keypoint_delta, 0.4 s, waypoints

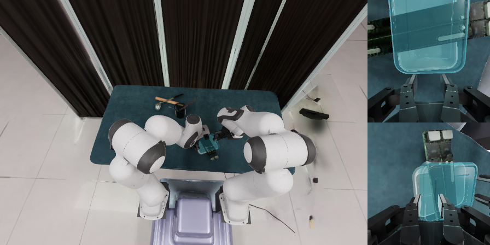R 214 1120 528, -44 89 -11, -86 -46 -23, 28. L 68 1135 491, 8 100 -1, 25 -3 -97, 38. Camera 1229, -1 86 50, 100 1 0

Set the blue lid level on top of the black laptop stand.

R482512515503501499495496497 L512494519510501508509498508
